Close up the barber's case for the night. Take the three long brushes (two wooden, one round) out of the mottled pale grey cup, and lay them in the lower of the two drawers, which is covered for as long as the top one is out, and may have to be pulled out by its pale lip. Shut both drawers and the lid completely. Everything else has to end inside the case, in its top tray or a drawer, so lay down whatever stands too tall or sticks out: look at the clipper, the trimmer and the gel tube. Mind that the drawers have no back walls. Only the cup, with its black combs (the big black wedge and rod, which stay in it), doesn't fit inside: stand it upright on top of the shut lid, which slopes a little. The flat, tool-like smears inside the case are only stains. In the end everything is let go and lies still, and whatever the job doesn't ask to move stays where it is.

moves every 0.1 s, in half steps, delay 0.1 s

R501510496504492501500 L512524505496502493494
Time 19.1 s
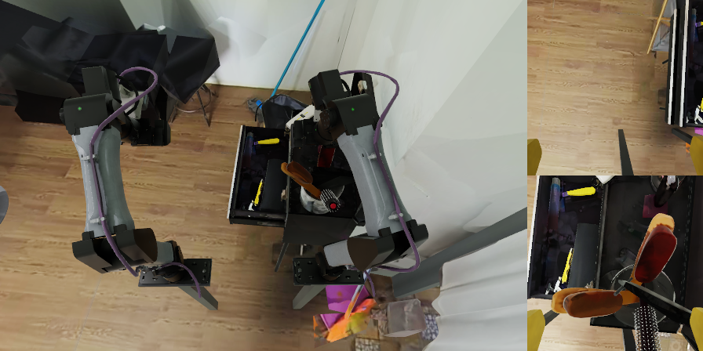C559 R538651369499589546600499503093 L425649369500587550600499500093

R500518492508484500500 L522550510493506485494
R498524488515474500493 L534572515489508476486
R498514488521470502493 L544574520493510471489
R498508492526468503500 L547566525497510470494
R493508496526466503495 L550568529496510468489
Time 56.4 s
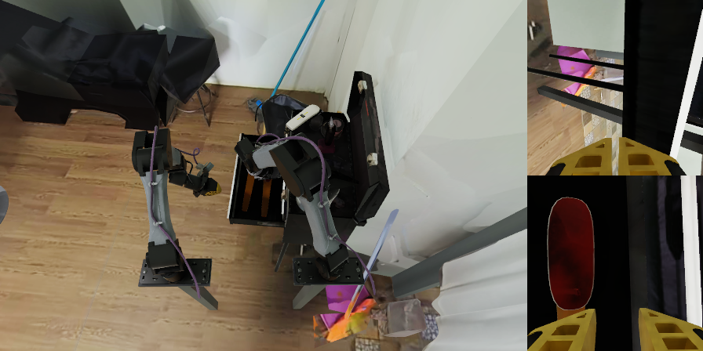C559 R513736397535583544593466490024 L461756385587549496549413496000

R515332468517514522506
R520322454510514526507
R522330443502514529500
R539350430495516531507
R552362424488516531505
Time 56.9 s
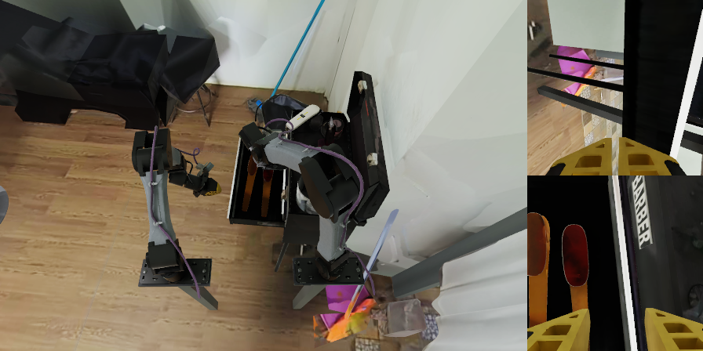C559 R516709390526585547597480483033 L461756385587549496549413496000

R569372423488516535509
R577378422489514539507
R567400423491512538509
R552420422491506532506
R538440419490500528500
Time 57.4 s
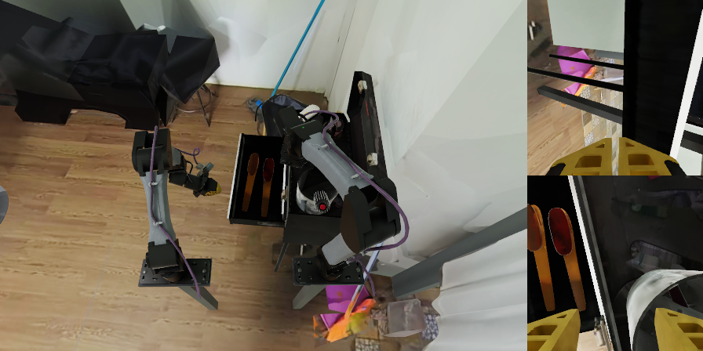C559 R532689376512593535596499471047 L461756385587549496549413496000

R523460437493498519500
R521464433493498517500
R520464429495498518500
R526460419496500520500
R522462435500500515500
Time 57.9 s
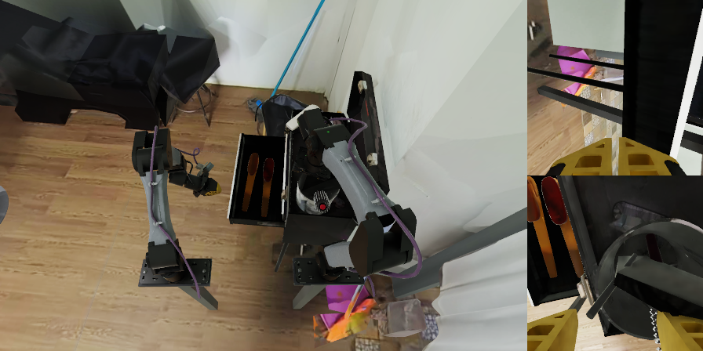C559 R538685363501597526595508468048 L461756385587549496549413496000

R517464432498498515507
R516470435496498516507
R520470433496500516500
R515468439500498513500
R508472452501494510500
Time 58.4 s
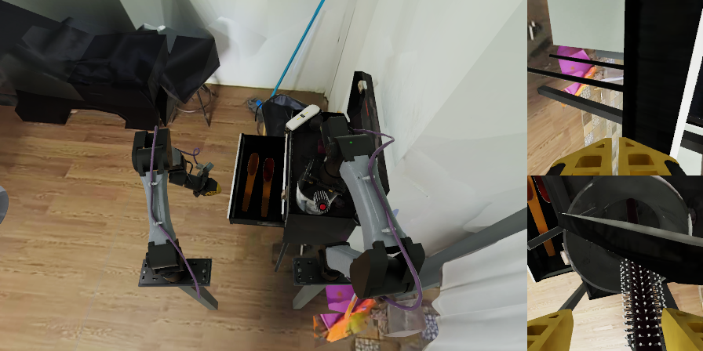C559 R544681351493598520592514464055 L461756385587549496549413496000

R507476460502494508500
R505478467502496508500
R504478472504496507500
R503478474506496506500
R503478476507496504500
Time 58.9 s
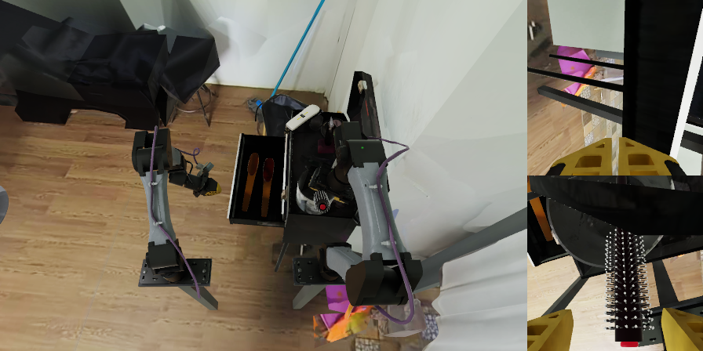C559 R546680344488598516591517463055 L461756385587549496549413496000

R502478479507496504500
R502478479507496504500
R501478483507496504500
R500480487509496502500
R498480492511496501500
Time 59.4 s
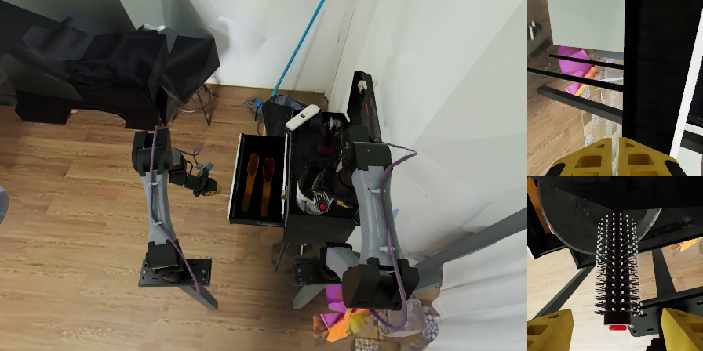C559 R548679341485598513591519462055 L461756385587549496549413496000

R497480497513498500500
R498480499513498500500
R498480499512498498500
R498484501510498499500
R499486502506498500500
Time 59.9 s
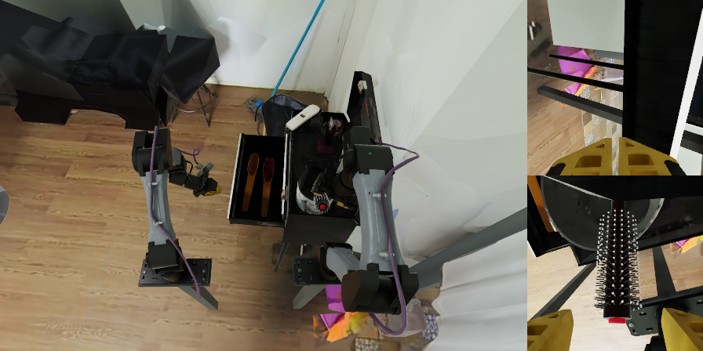C559 R547678340485598516591520464055 L461756385587549496549413496000

R501490504
R499490504
R499492504
R501496504
hold
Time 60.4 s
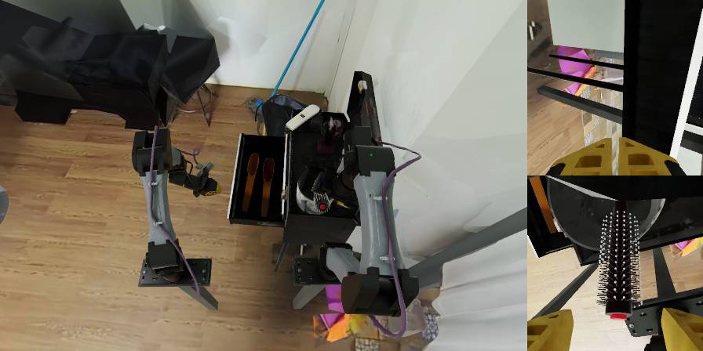C559 R547677340485597517591521465055 L461756385587549496549413496000

hold
hold
R497528505499504498500
R494556508499506498500
R493582511499508498500
R493590517501508498500
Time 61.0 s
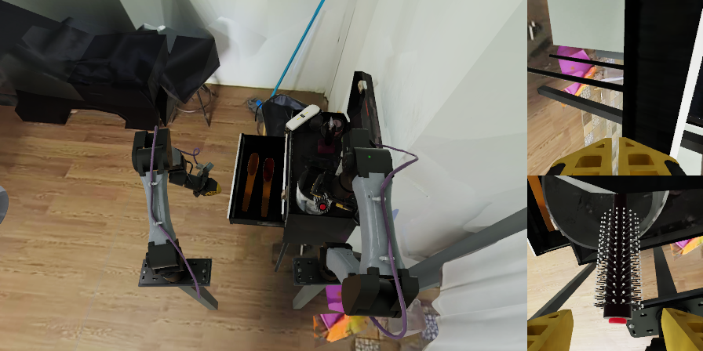C559 R547681339484598515591520465055 L461756385587549496549413496000

R495576526505508496500
R497564530509508495500
R500540527509508495500
R503524522509506495500
R505514517507506496500
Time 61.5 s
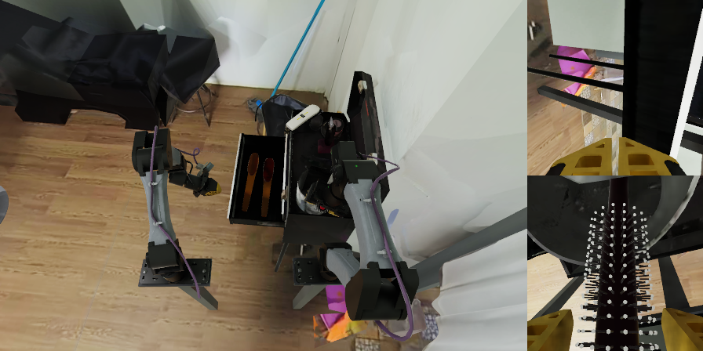C559 R544692340483598514591521463055 L461756385587549496549413496000

R505514511505506494500
R506514506503506495460
R506514505503504495460
R507512504501504496464
R505508503501502496484
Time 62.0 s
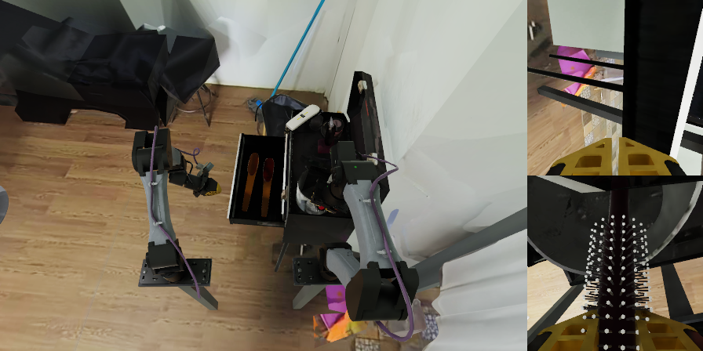C559 R544693341484597517590522462015 L461756385587549496549413496000

R505506503501502496487
R505506503501502496487
R505506503501502496487
R502486493508500498490
R497468482516498499490
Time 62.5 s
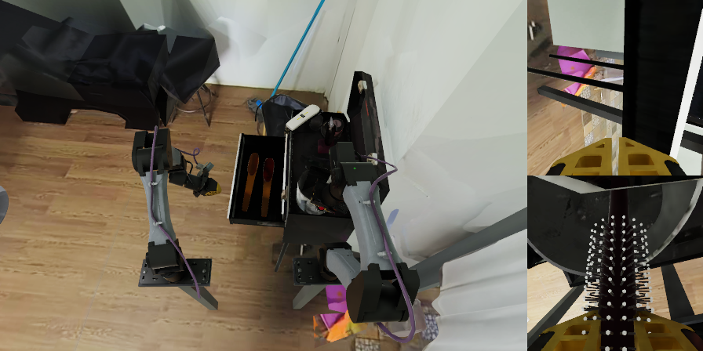C559 R544693341484597518590521462013 L461756385587549496549413496000

R490444467527496500490
R483424457532496503490
R479414446533496507490
R478406440531496507490
R481410445530498508490
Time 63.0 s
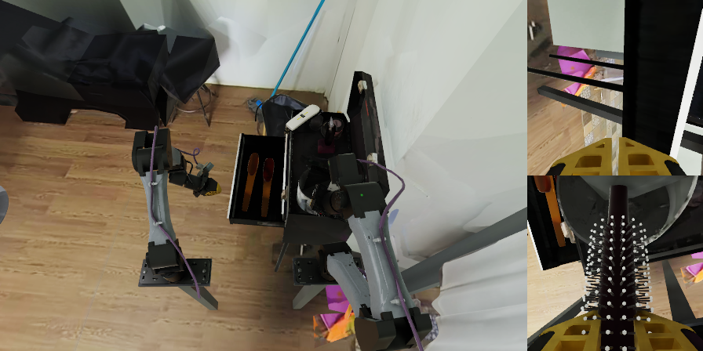C559 R542684336484591538591528471013 L461756385587549496549413496000

R485422450523500508490
R500452466512508505490
R511470480505514503490
R518480490501518502490
R514480492503512503490
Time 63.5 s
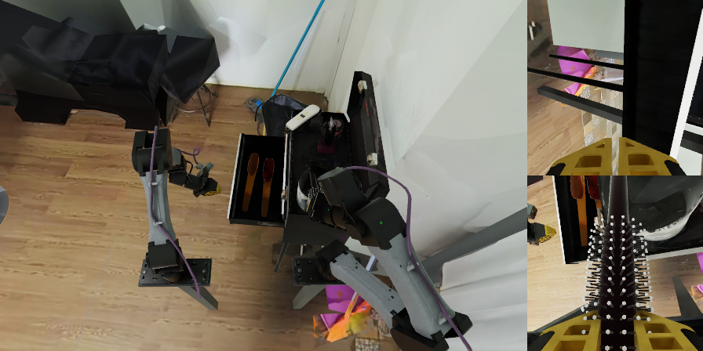C559 R538675330480585549592534479013 L461756385587549496549413496000

R508478491503504503490
R506478492
R504482493
R502490493
R498498494
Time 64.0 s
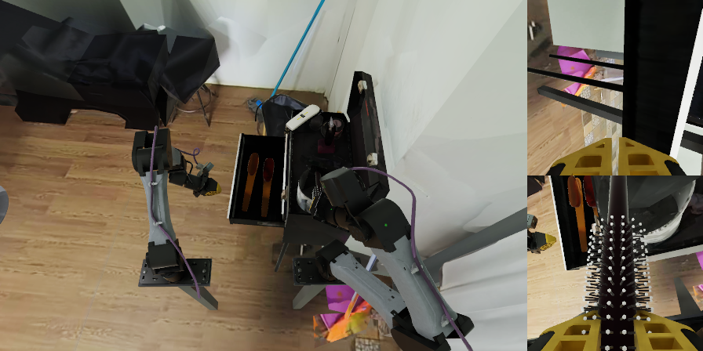C559 R540672330482584551590535475013 L461756385587549496549413496000

R497500497
hold
hold
R496498499
R496498499
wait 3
R482506516507498496490
R468512531515496489490
R455526553522502483490
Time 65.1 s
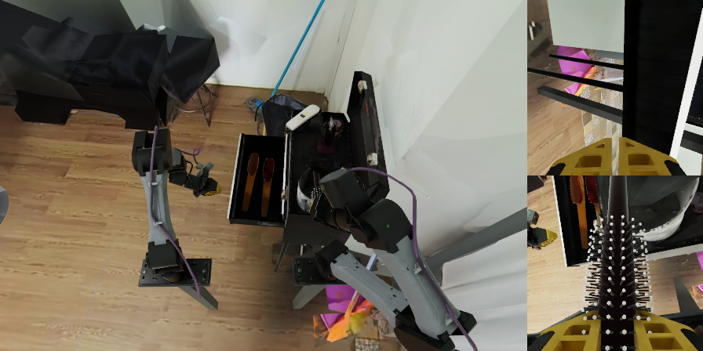C559 R538672328479584550592535481013 L461756385587549496549413496000

R459542577527516479490
R458548588531524478490
R458548588530520482490
R455548585528516487490
R456552582524514489490
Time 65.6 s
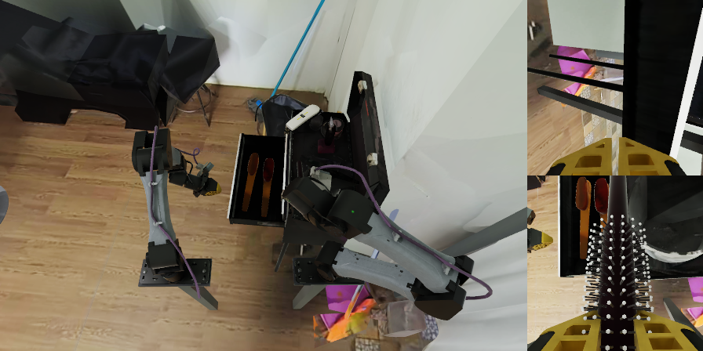C559 R528681337487581557596524488013 L461756385587549496549413496000

R467540564520510492490
R469542564520508490490
R470546566519506488490
R467558571518506484490
R476550558516506485490
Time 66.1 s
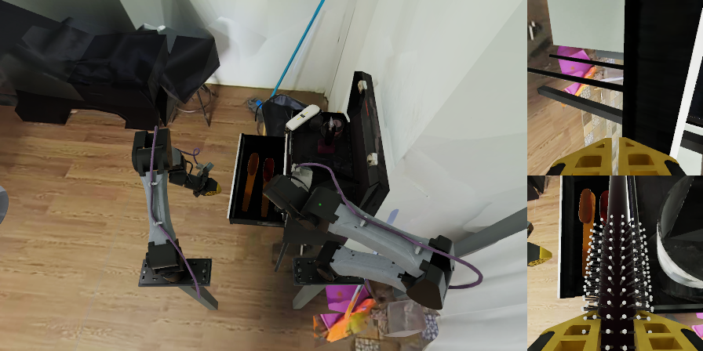C559 R519691348493578562598518488013 L461756385587549496549413496000

R476548558517506488490
R477550561519506488490
R472560567519504486490
R483550555517506487490
R485548555517504488490
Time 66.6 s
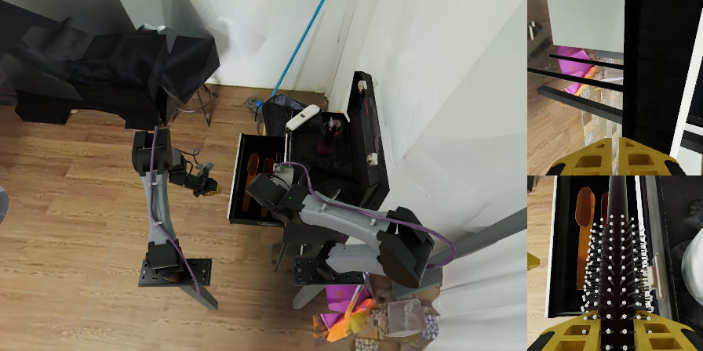C559 R512702355498577564599511490013 L461756385587549496549413496000

R483548560520504490490
R482566564519504486490
R492556550517506487490
R492552550517506488490
R490552555519506488490
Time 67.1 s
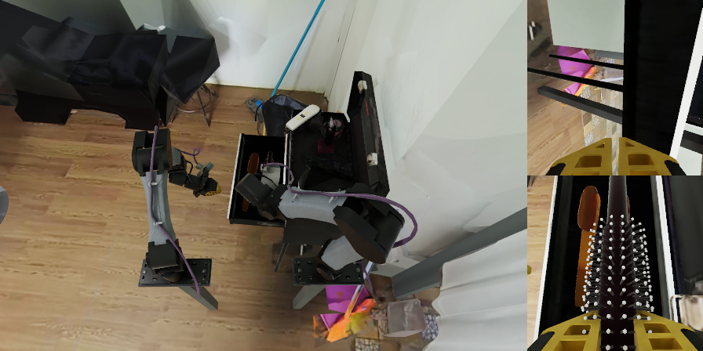C559 R505712363500574567600506493013 L461756385587549496549413496000

R489568562518506484490
R496552549515506487490
R490540555518504490490
R481536562521504494490
R477552570522504489490
